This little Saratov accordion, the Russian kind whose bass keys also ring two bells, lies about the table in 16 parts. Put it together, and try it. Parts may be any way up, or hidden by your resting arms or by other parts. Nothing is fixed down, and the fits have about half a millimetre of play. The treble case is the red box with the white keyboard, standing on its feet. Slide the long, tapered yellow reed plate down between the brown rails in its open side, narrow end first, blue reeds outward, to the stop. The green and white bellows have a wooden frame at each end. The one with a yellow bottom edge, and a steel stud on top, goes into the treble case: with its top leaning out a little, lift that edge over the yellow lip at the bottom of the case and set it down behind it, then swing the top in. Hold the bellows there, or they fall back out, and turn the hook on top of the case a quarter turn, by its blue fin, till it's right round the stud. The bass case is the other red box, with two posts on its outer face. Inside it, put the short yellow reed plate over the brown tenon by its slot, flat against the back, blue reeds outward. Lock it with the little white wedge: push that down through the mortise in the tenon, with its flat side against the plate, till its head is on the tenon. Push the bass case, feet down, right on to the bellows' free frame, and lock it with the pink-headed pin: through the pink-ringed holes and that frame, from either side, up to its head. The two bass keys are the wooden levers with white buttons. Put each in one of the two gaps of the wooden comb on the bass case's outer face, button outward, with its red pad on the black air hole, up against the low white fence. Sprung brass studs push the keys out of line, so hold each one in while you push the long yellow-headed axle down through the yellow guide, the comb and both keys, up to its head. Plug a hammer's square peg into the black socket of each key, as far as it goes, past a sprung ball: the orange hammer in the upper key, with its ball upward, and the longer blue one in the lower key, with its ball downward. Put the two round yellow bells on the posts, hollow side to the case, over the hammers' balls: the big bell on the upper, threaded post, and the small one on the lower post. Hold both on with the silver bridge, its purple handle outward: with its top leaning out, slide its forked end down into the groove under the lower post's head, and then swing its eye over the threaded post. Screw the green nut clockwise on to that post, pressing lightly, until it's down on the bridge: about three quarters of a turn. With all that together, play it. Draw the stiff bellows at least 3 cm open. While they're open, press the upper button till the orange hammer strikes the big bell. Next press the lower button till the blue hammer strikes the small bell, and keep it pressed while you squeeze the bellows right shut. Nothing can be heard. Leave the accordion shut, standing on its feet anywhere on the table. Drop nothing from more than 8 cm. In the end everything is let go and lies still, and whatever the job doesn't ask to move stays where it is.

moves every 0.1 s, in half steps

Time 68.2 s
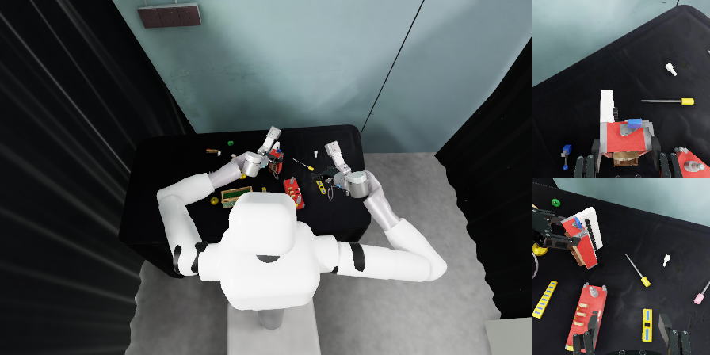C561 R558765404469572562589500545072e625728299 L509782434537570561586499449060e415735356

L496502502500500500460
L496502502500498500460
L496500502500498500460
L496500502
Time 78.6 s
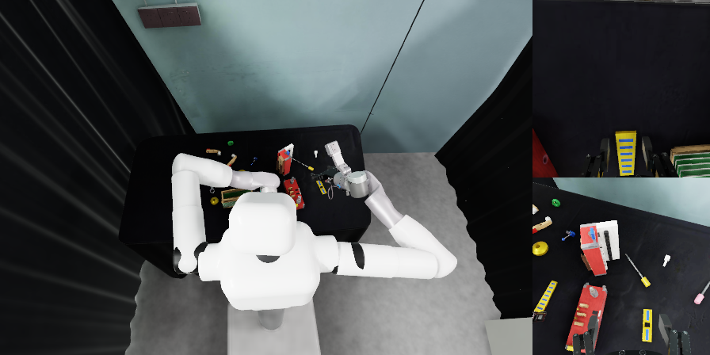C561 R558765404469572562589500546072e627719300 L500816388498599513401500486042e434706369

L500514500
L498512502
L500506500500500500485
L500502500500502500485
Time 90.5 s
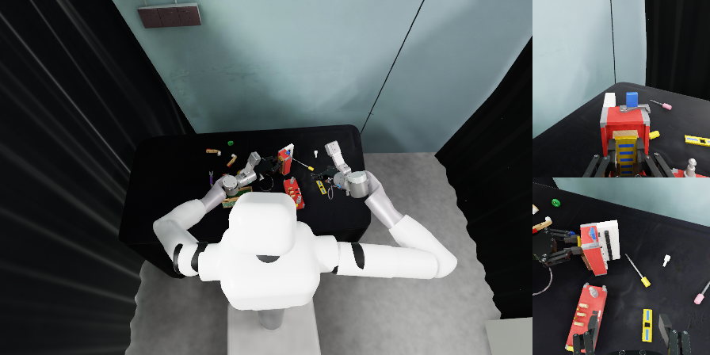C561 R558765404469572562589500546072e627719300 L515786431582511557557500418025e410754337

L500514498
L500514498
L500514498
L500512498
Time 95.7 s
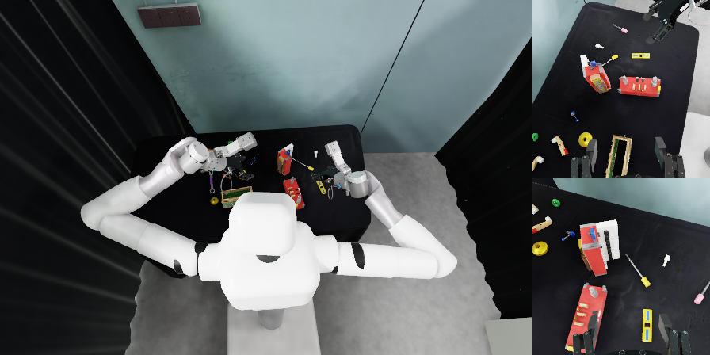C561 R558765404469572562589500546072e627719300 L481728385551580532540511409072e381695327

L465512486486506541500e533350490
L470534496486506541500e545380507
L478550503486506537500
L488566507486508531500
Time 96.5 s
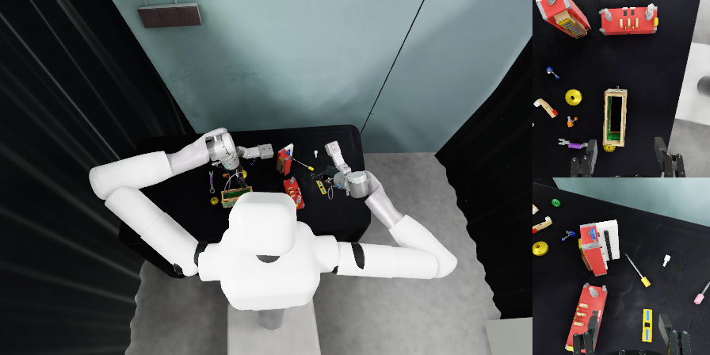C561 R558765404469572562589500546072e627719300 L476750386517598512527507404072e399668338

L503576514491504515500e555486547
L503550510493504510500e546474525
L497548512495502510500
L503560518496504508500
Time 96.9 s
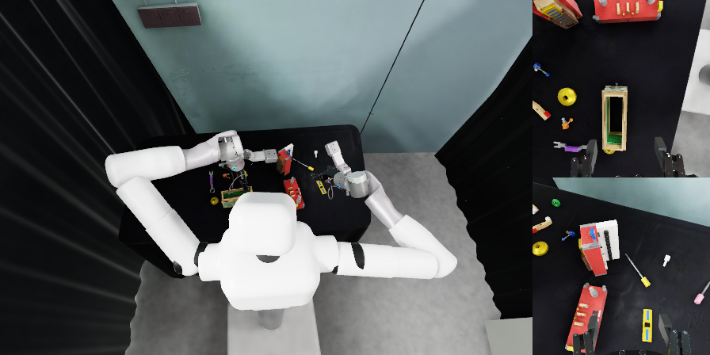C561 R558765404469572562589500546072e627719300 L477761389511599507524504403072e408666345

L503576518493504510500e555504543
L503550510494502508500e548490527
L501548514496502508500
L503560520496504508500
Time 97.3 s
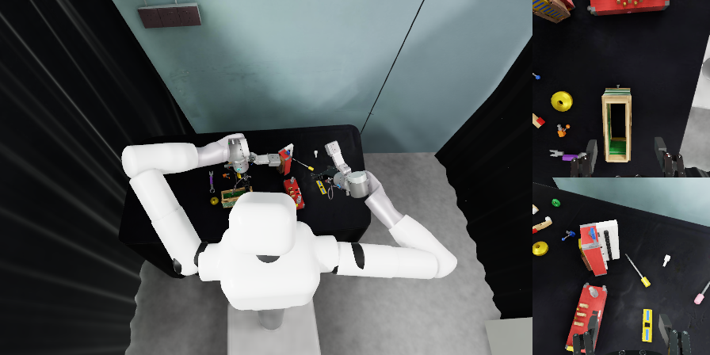C561 R558765404469572562589500546072e627719300 L478773392505600503522502402072e416667352

L503568518494504508500
L505550510496502504500
L502540508498502502500
L502536508498502502500
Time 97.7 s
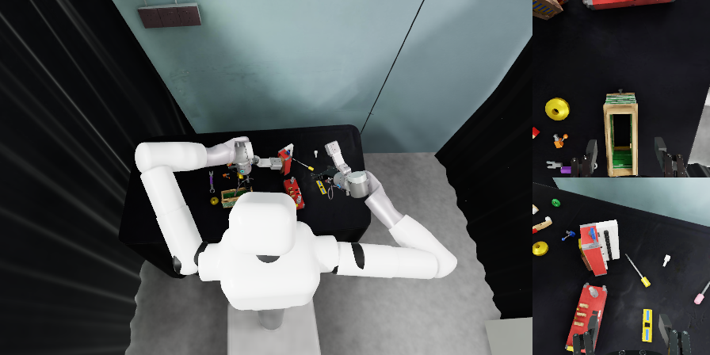C561 R558765404469572562589500546072e627719300 L479782394503600501520501402072e421672357

L500534506
L502528504
L500524504500500504500
L500520502
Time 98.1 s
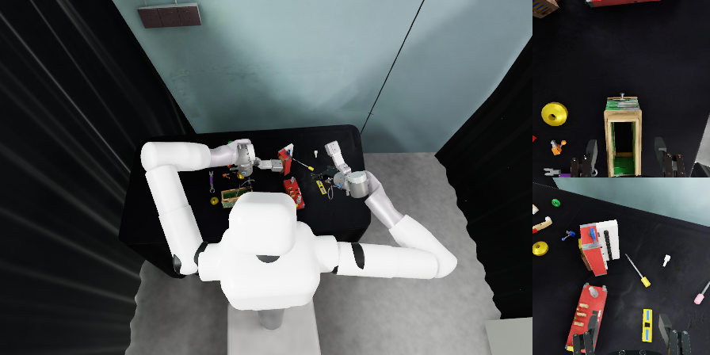C561 R558765404469572562589500546072e627719300 L479787395501600501520500402072e423675360

L500518502
L500518502
L500518504
L500514502498502502500
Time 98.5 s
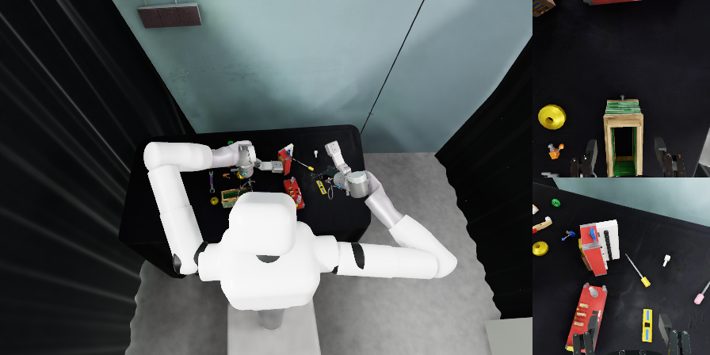C561 R558765404469572562589500546072e627719300 L479790395501600500520500402072e424677361

L498508502
L500504502e496510502
Le494510502
hold
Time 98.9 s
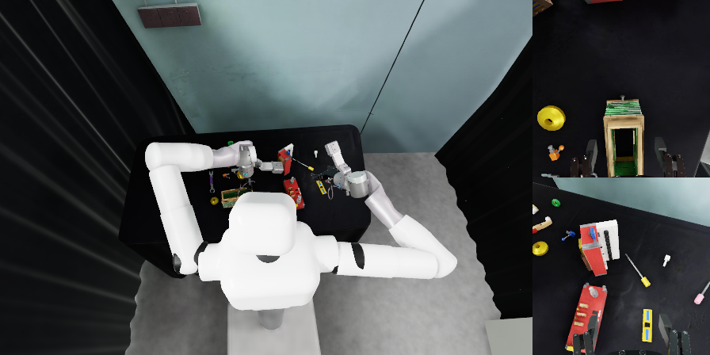C561 R558765404469572562589500546072e627719300 L479791395500600500519500402072e424678362

hold
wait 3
L500518500
L500532500
L500532498
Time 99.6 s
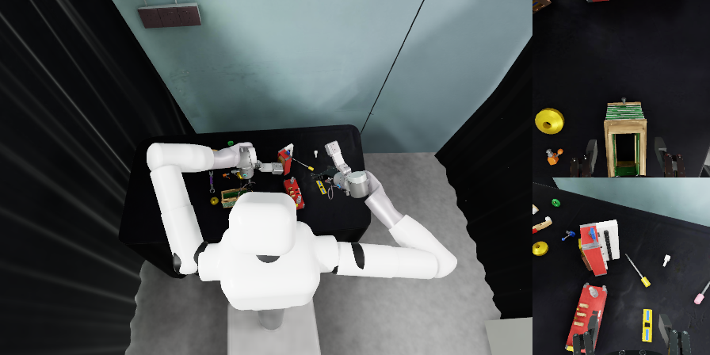C561 R558765404469572562589500546072e627719300 L479794396500600500519500402072e424680363

L500526498
L500522500
L500520498
L500514498
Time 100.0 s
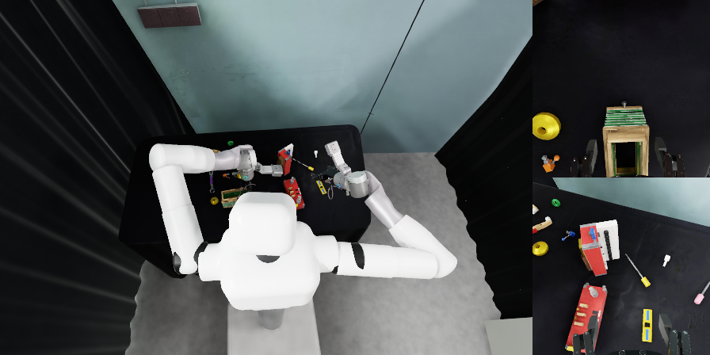C561 R558765404469572562589500546072e627719300 L479798396500600500519500402072e425683364

L500514498e494518502
L500514500e492520504
L502516498
L500514500
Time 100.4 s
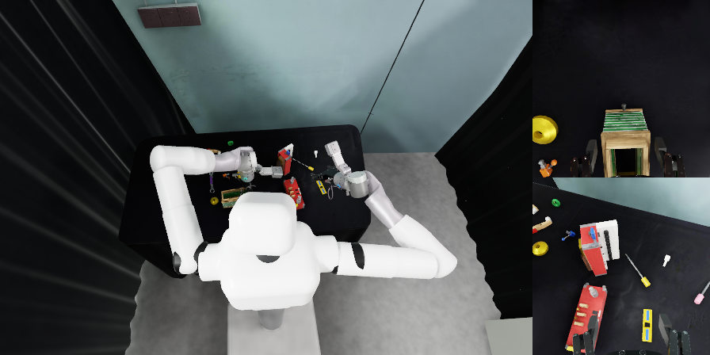C561 R558765404469572562589500546072e627719300 L479801396500600500519500402072e424686364

L500508500500500500460
L500502500500500500460
L500502500500500500460
L500502500500500500460
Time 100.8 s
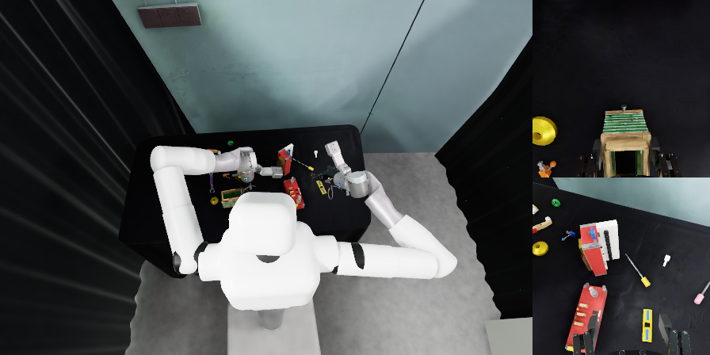C561 R558765404469572562589500546072e627719300 L479802396500600500519500402058e424687365

L500502500500500500460
L500502500500500500460
hold
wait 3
R487456521507500512460 L500468500504498492490
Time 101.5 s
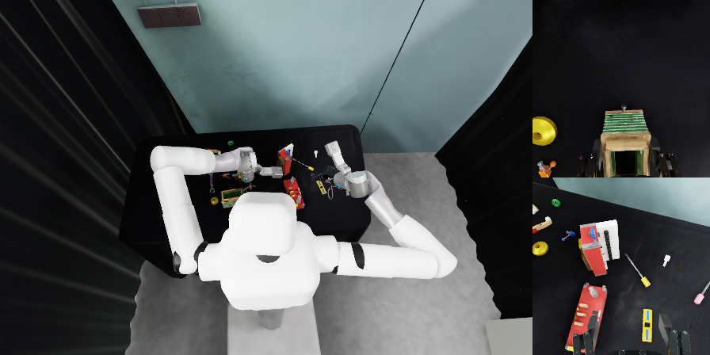C561 R557764405467571562589501546066e627719300 L479801395501600500520500402058e423686364

R477414543515502521460 L502436500507496484490
R479406549517504523460 L502436506511496479490
R480424537513502519460 L504454508511496477490
R480432531511502519471 L502464504509496477490
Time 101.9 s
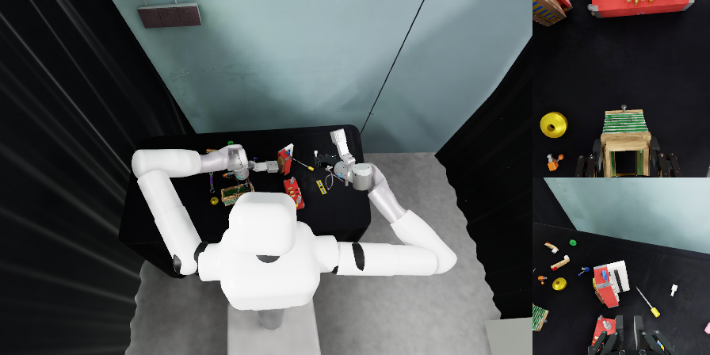C561 R552748412458559569589511545006e627718303 L480791396515599506522503403058e412683358

R487452523507502512488 L502474504507496486490
R483454523505502514500 L502476504507496486490e454514475
R476442528505502520500e492526527 L506472504509496479490e446520467
R470432532507502524500 L504472506509494475490
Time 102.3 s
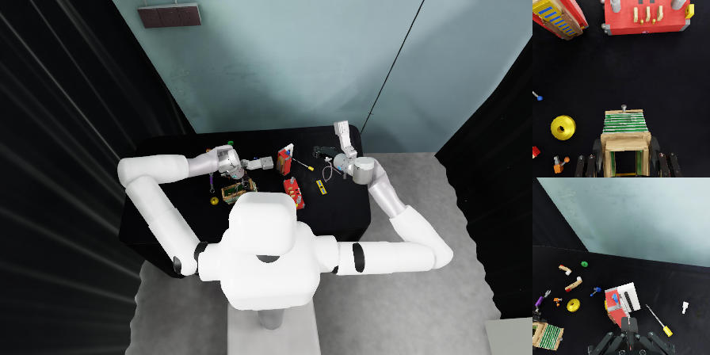C561 R549740416454553571588518544000e626719306 L480787397525596512525505403058e404684353

R477452521507500518500 L504480504507498484490
R467460520501498516500 L502482506507498484490
R453458525497498520500 L506476508509496479490
R442446530500496526500 L505474510511494477490
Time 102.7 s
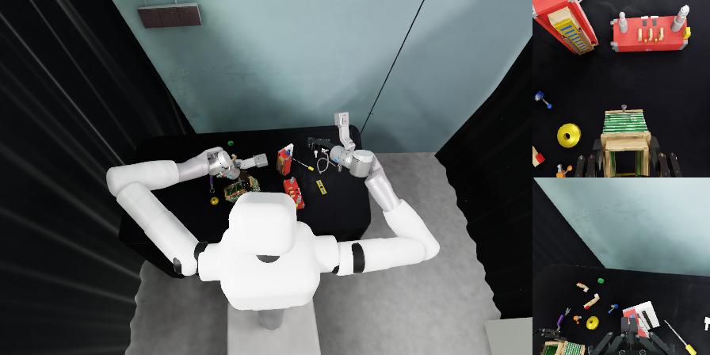C561 R541730422446545571584532544000e622728315 L481782399539590519529507405058e396687347

R459462520501498518500 L504482506507496484490
R455484517497496510500 L502486506505496484490
R437494516491492511500 L506484508509496479490
R423494519489490513500 L507482510509496477490
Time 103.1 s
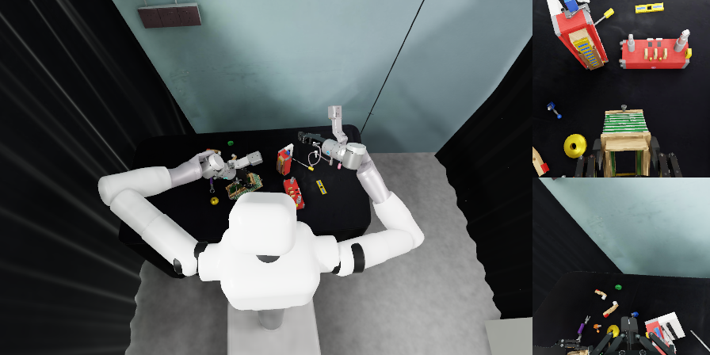C561 R530727425440543567579541545000e616734326 L482779401550583525533509406058e390690341

R447492513494494508500 L504490504505498486490
R453512511494494498500 L502492506507496486490e479524479
R449532511492492492500 L506490508509496479490e476530473
R436540510490488493500 L507488510509496475490
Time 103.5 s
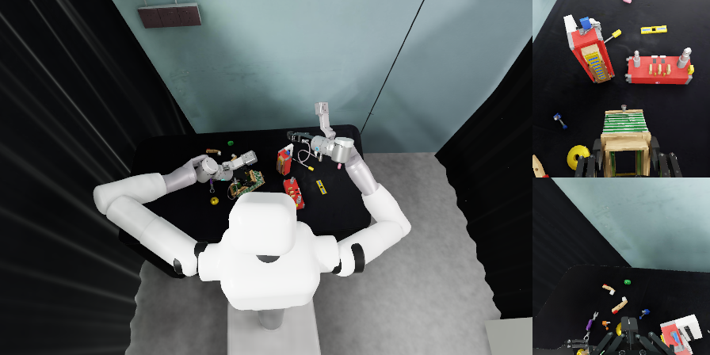C561 R522730428438547562578543546000e610737334 L483777402558575530536510407058e387694337

R456524509494492494500 L504492506505496484490
R475536512499494488500 L504494506505496486490
R485556517501496480500 L509490512509496479490
R481570513497494478500e489488523 L507492514511496477490
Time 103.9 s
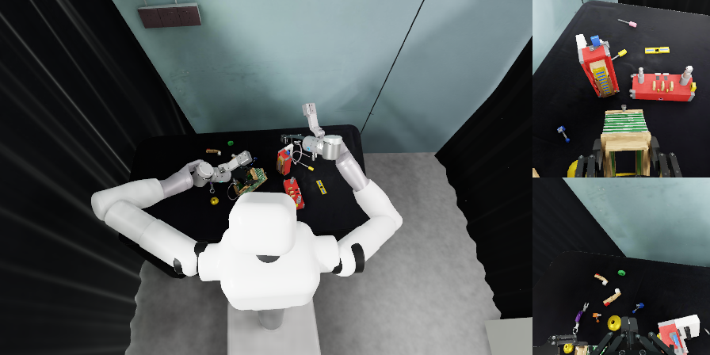C561 R515741431441556558580535548000e605738340 L485775404568563536539510409058e384698334

R485542509499494486500e499480516 L502498508505496486490
R507540514503496484500 L502500508505496486490
R523552521505498478500 L507496512509496479490
R523568521503498476500 L505502514509494475490
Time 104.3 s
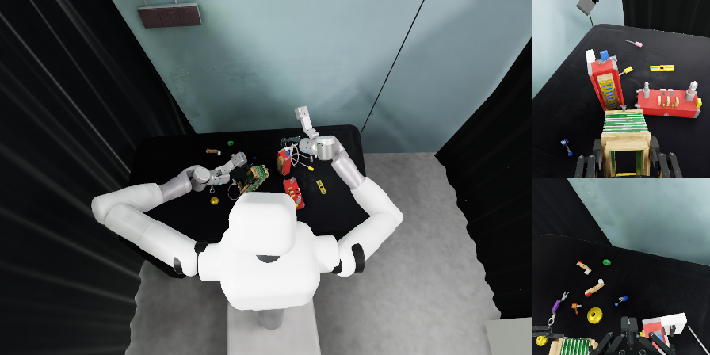C561 R518752434448562558583522551000e605736342 L486774407575551541543509410058e383702333

R513540513501498486500 L502504508505496486490
R517536511501498486500e510476503 L500506506505496488490
R533544518505498480500e514472501 L507500512509496479490
R547556523506498474500 L507508512509494477490
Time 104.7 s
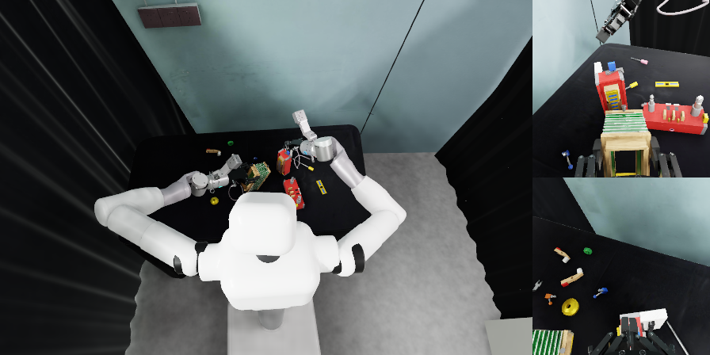C561 R522760437454567558584512553000e606733342 L487775408579541545546508412058e383706333

R531536514503498484500 L504508508505496486490
R527540510501500488500 L508510508507498482490
R533550514503500486500 L513508515512496471490
R525544509501500490500 L509514510507496480490
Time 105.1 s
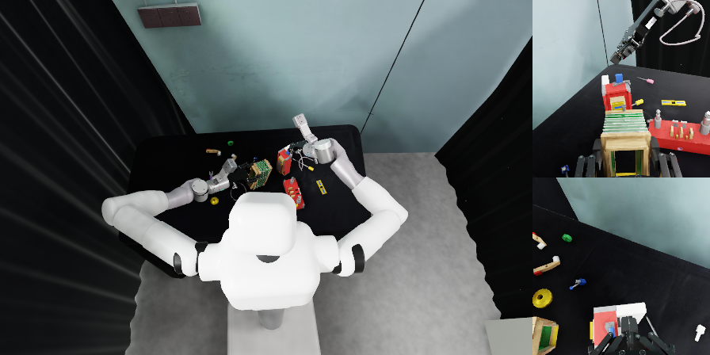C561 R529770440462570560585500553000e607732342 L489777411583524551551506414058e385714336

R510522501e508488500 L511520509509496477490e517552513
R502506500e506486502 L515516515514494467490e529570518
R504498502 L515536511512492465490
L515538509512494469490
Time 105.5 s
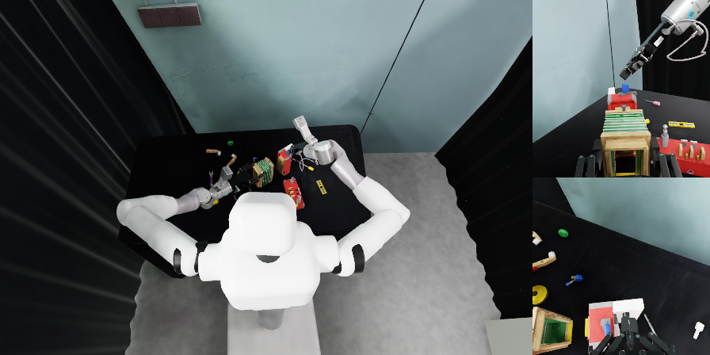C561 R530772440463571560585499553000e608731342 L491781414583500556555503417058e391725339

L512526505507496480490
L514516507503498490490
L517502511504498494490
L517498511
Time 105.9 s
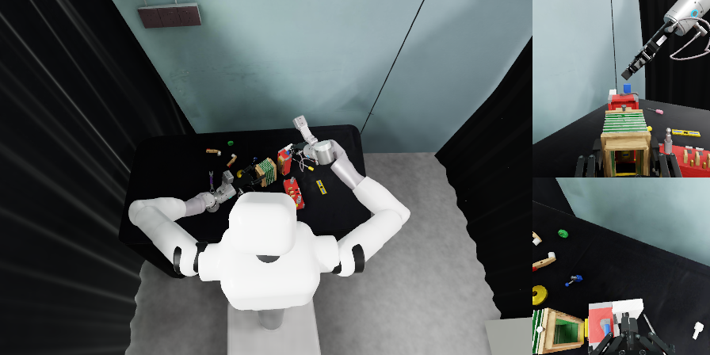C561 R530771440463571560585499553000e608731342 L493784415582493557557501418058e396733342

L515498509502500496490e510522495
L513498509e510524493
Re504488502 L513500509502498494490
Re504486504 L515498509502500494490
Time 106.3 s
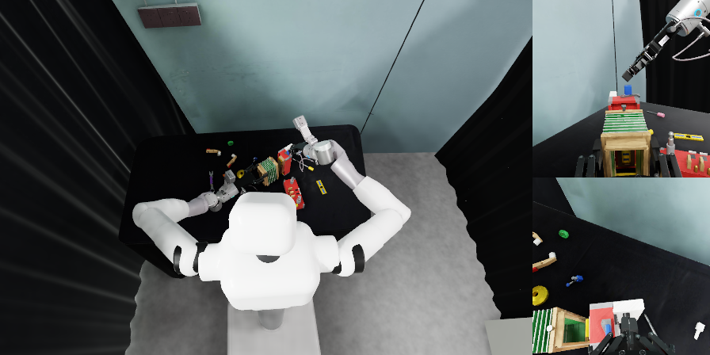C561 R530771440463571560585499553000e608730342 L496785417581490557557500418058e398736342

L510498505
L502496502
L500494502
L502494502
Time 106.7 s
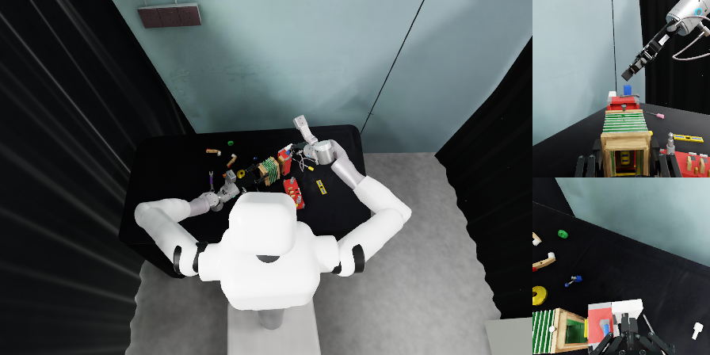C561 R530771440463571560585499553000e609729342 L496785418582490557557500418058e399737342

L502494502
L502494500
L500494500
hold
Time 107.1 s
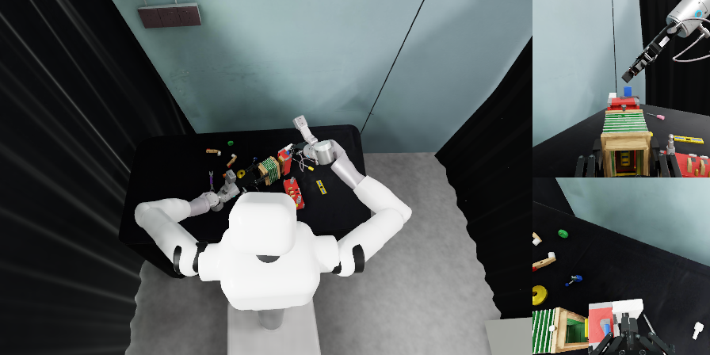C561 R530771440463571560585499553000e609729342 L497785418582489557557500418058e399737342

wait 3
L502500502
L506500504500498502490
L510500505
L514498501500498500490
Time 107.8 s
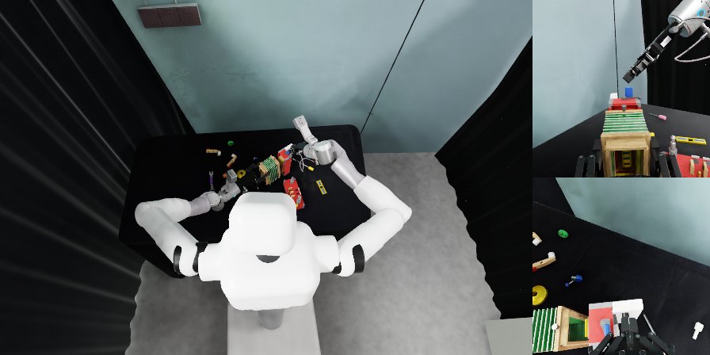C561 R530771440463571560585499553000e609729342 L497785419581490558558500419058e400737343

L514500503
L514502503
L512502505e504514494
L510502507e504514494
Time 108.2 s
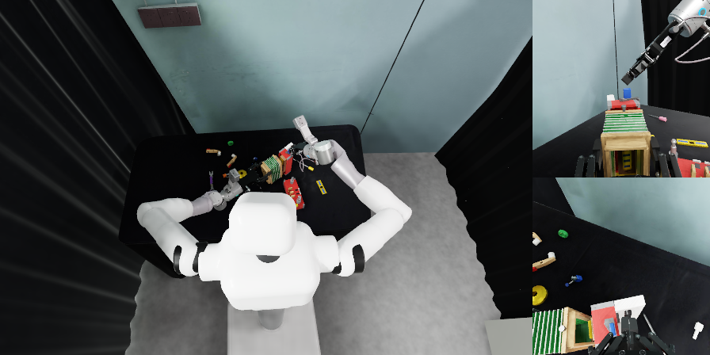C561 R530771440463571560585499553000e609729342 L500784419581489558559501419058e401739343

L508502508
L510502507
L512502507
L512502507
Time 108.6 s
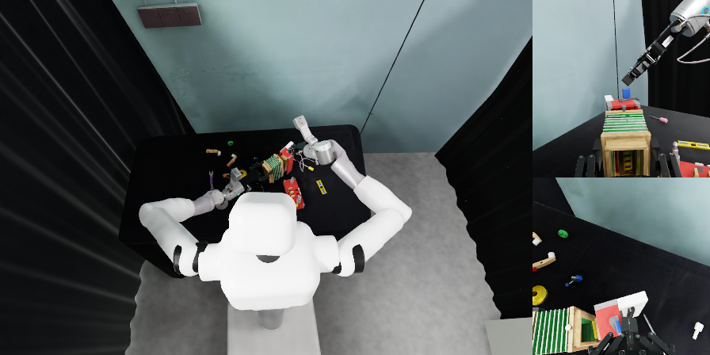C561 R530771440463571560585499553000e609729342 L502784421581489558559500419058e402740343

L510502507
L508504508496500502490
L506504506496500504490
L508500504496500504490
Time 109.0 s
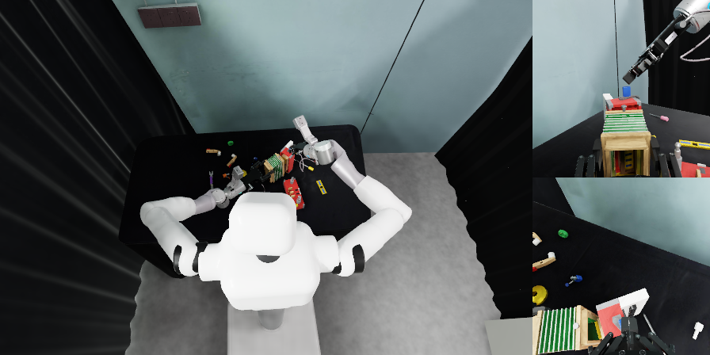C561 R530771440463571560585499553000e609729342 L503785422581491559559500419058e403739344

L508498504496500506490
L508498506494500506490
L506496506494500506490
L506496506496500506490
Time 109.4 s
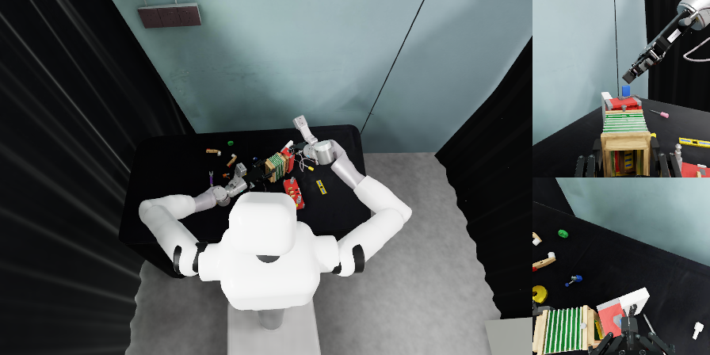C561 R530771440463571560585499553000e609729342 L505784423581497559559500419058e402737345

L506496506496500508490
L506496506494500508490
L504496502
hold
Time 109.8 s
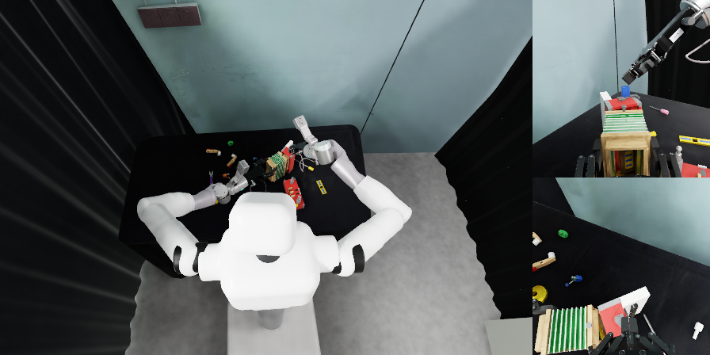C561 R530771440463571560585499553000e609729342 L506783424581502559559500419058e401735346

hold
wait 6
R511488521 L496500492502498498490
R520478537 L493500486502496498490
R520476541 L495502482
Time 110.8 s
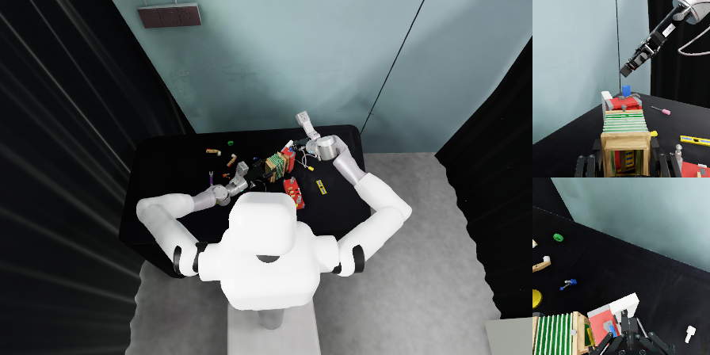C561 R532769444463571560585499553000e608728343 L505783423580501560560500420058e400735345

R507500524 L501504478504488496490
R503520514 L505504476506478494490
R498526506 L512510469502484492490
R498516500 L514504473504488492490
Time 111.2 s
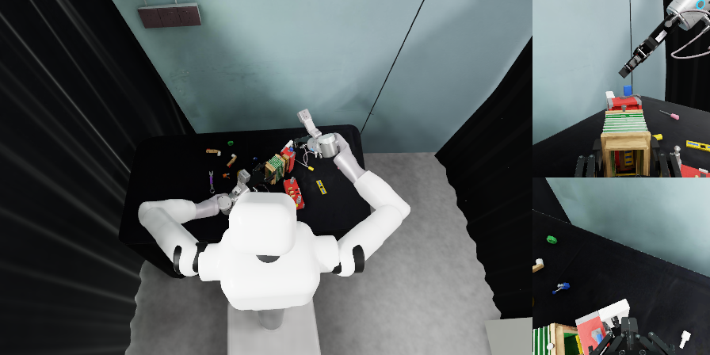C561 R534771448463570561585499553000e607727344 L505784419571496570570501429058e401739343

R496508496 L509504481504486494490
R496504498 L511502481504488494490
R496504498 L511502481504490496490
R496504498 L509502485502492496490
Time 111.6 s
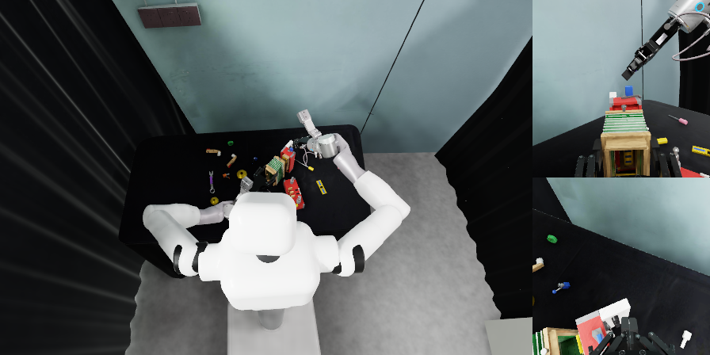C561 R534771448463570561585499553000e607727344 L505784416565492576576501435058e403743342

R498504498 L511502489502492496490
L514500493504490496490
L514500495502494496490
L508502498
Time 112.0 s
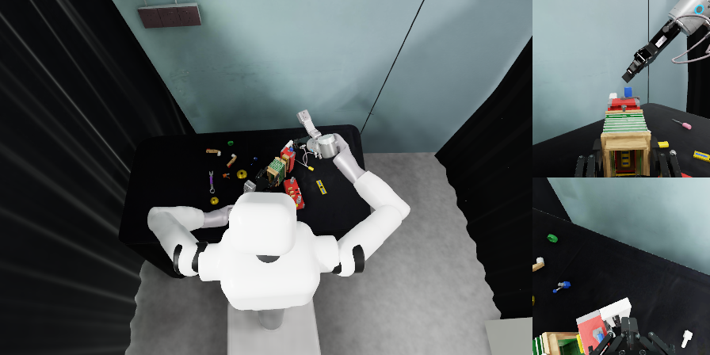C561 R534771448463571560585499553000e607728344 L507785415560490579580500440058e406746341

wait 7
L502498500
L502498502
L504500506
L504500508
L506500508
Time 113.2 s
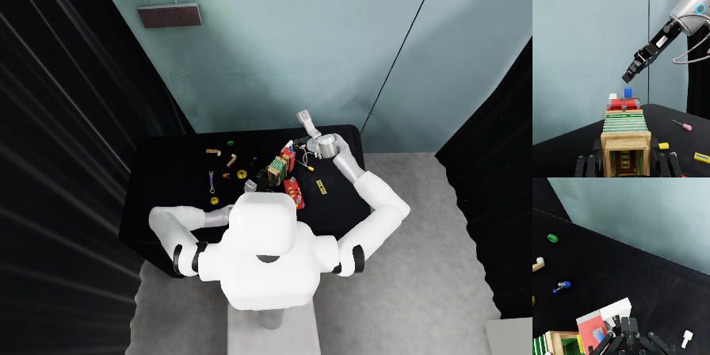C561 R534771448463571560585499553000e607728344 L508785416560489579580500440058e407747342

L506498508
L504498506
hold
hold
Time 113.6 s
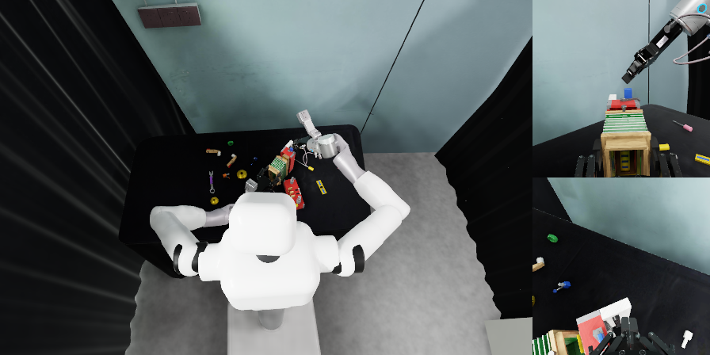C561 R534771448463571560585499553000e607728344 L509785416560489579580500440058e408747342

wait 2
L502500504
L504500506
L506500508
L506498508
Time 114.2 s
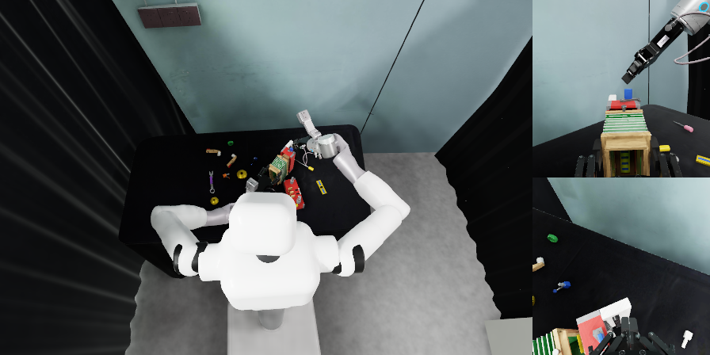C561 R534771448463571560585499553000e607728344 L509785417560489579580500440058e408747343

L507498510
L507500510
L507500510
L507500510
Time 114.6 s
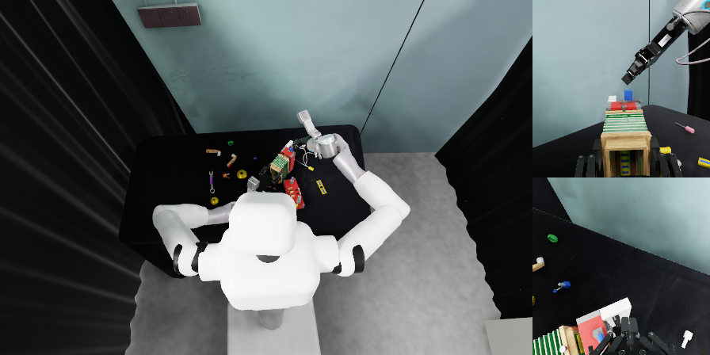C561 R534771448463571560585499553000e607728344 L511785419560489579580500440058e410747344

L504500508498500502490
L504502506
L504500506496500502490
L504500506494500504490
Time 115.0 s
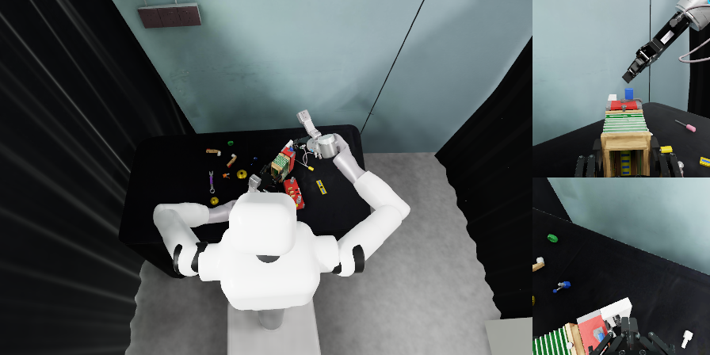C561 R534771448463571560585499553000e607728344 L512785421560492580580500440058e410747345

L504496506494500504490
L504496506494500504490
L504496506494500504490
L504496506494500504490
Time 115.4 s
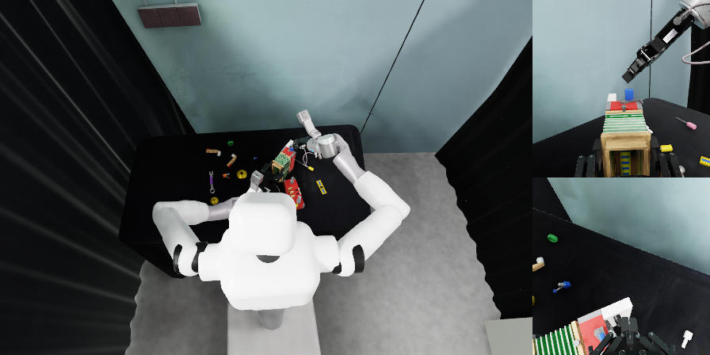C561 R534771448463571560585499553000e607728344 L513784422560497580580500440058e410745346

L504496506494500504490
L504496506494500504490
L502498504
hold
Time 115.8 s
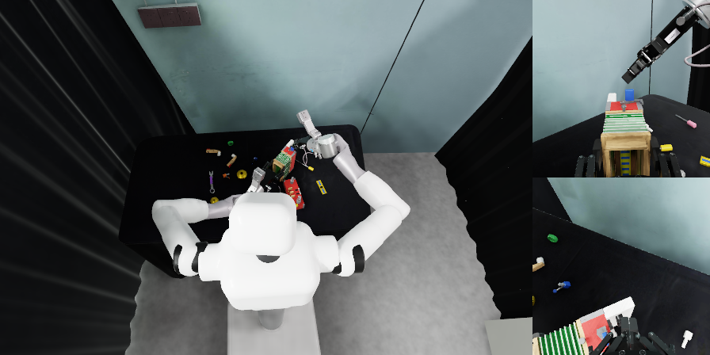C561 R534771448463571560585499553000e607728344 L514783423560501580580500440058e409743347

hold
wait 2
R500506502
R502514504
R504520502
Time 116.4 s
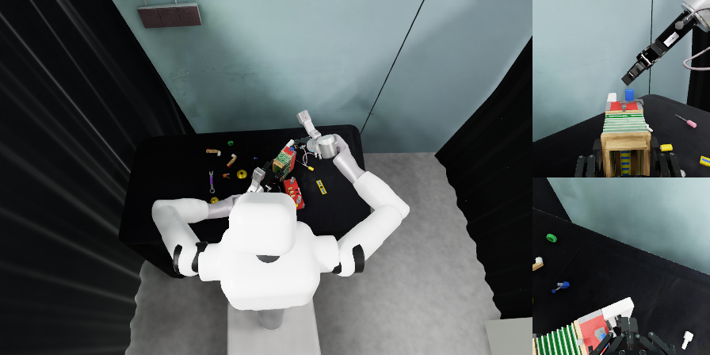C561 R534773448463570560585499553000e607728344 L514783423560501580580500440058e409743347

R504520502
R502518502
R502516500
R496508492
